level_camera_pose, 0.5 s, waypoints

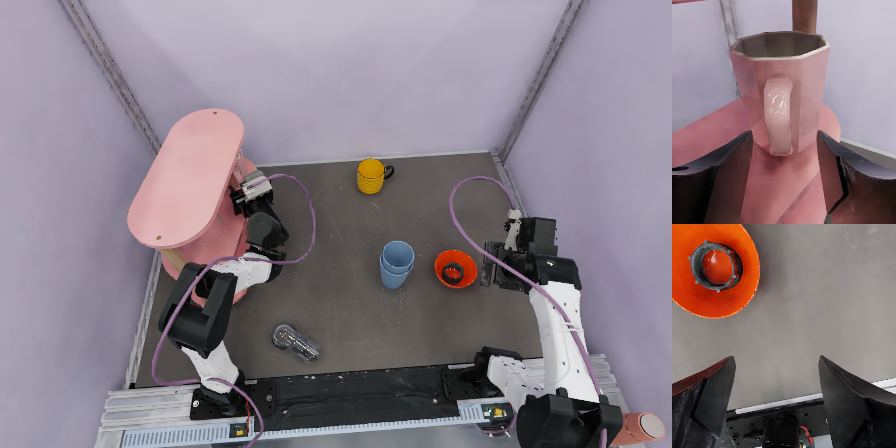R 373 818 364, 8 88 48, 99 0 -17, 67. L -258 715 591, -52 -24 82, 84 3 55, 50. Camera 972, -2 84 55, 100 2 0
R593704341508588548599500483067 L435679398448476582584503555050

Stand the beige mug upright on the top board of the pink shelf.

R593704341507587548599501484066 L434679399447476582584503555050
